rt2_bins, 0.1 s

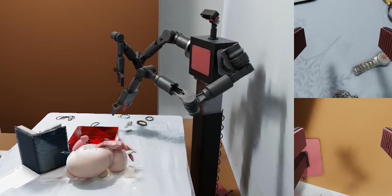R 443 -447 136, 1 -3 -100, -1 -100 3, 86. L 584 1 99, 25 -52 -82, -90 -43 -1, 84. Camera 1024 1738 847, -32 -88 -34, -94 34 0

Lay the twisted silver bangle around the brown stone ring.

0 128 128 128 128 128 128 0 111 111 126 130 129 118 1
